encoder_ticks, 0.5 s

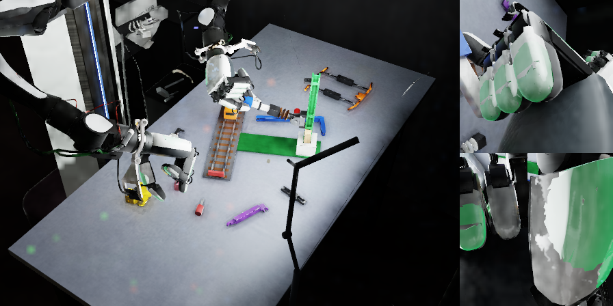R joints -26 -38 64 -87 35 -18, 440 -272 135, -1 0 -100, -50 -87 0, 33, tips 34 101 73, 35 44 78, 22 75 8, 38 73 -4, 53 71 -16. L joints 25 -58 37 122 20 3, 419 72 149, 39 15 -91, 39 -92 2, 19, tips 28 -95 78, 26 -49 80, 19 -74 16, 36 -73 4, 52 -73 -7. Camera 999 -866 1044, -40 59 -70, 83 56 0
1747,1610,2778,1053,2447,1847,33,34,101,73,35,44,78,22,75,8,38,73,-4,53,71,-16,2334,1389,2466,3438,2274,2088,19,28,-95,78,26,-49,80,19,-74,16,36,-73,4,52,-73,-7

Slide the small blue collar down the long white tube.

1747,1610,2778,1053,2447,1847,37,34,101,73,35,44,78,22,75,8,38,73,-4,53,71,-16,2337,1386,2469,3428,2280,2100,0,28,-95,78,26,-49,80,19,-74,16,36,-73,4,52,-73,-7
